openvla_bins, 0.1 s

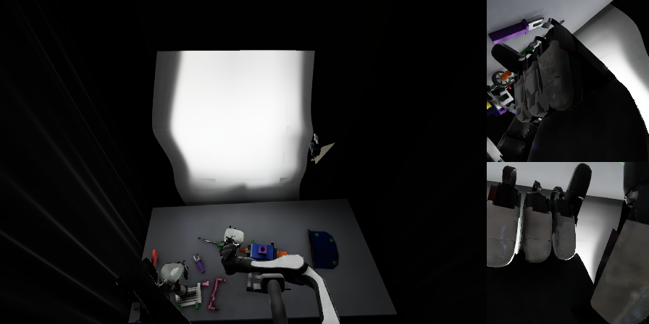R -91 434 1202, -57 40 72, -36 66 -66, 34, tips 30 105 76, 33 44 81, 25 75 10, 40 75 -2, 55 74 -17. L -258 548 1061, 78 36 52, -11 -73 68, 22, tips 35 -98 69, 35 -49 70, 16 -73 11, 31 -72 -3, 44 -72 -18. Camera 1193, -2 -71 -71

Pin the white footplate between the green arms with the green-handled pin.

128 128 128 128 128 128 81 128 128 128 128 128 128 128 128 128 128 128 128 128 128 128 127 131 126 127 128 125 56 128 128 128 128 128 128 128 128 128 128 128 128 128 128 128
